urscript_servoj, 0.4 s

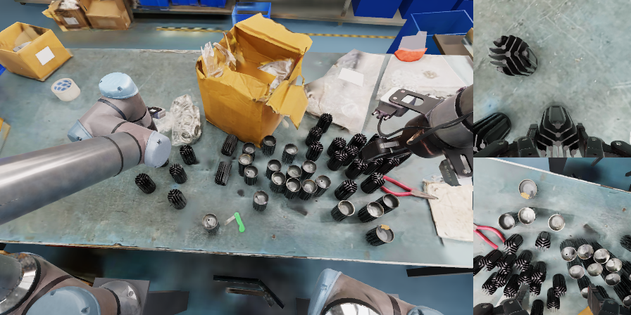R joints 69 -125 121 -99 -82 -32, 344 -299 308, 26 6 -96, -21 98 0, 70. L joints 69 -82 122 -130 -90 27, 472 310 67, -1 -1 -100, 73 68 -1, 48. Camera 72 -1 750, 50 4 -87, 5 -100 -2
servoj([1.2001, -2.1888, 2.1187, -1.7212, -1.4248, -0.5535]) # right
rq_move(53) # right
servoj([1.2077, -1.4261, 2.1379, -2.2693, -1.5716, 0.4635]) # left
rq_move(115) # left

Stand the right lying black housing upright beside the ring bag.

servoj([1.2028, -2.1869, 2.1183, -1.7212, -1.4258, -0.5503]) # right
servoj([1.2042, -1.4601, 2.1208, -2.2270, -1.5683, 0.4583]) # left
rq_move(63) # left
